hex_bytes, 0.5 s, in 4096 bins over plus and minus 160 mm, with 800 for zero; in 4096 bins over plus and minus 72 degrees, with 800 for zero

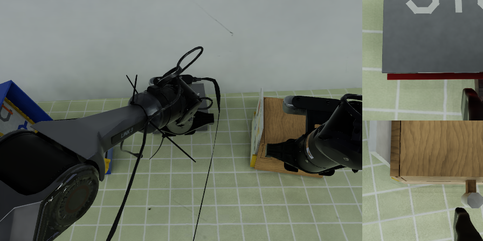R 205 479 323, 8 90 43, 98 0 -18, 28. L -22 535 460, -2 88 47, 100 -1 5, 14. Camera 581, -3 74 67, 100 4 0

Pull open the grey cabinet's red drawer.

800800800800800800B727067F5786800800800EAC
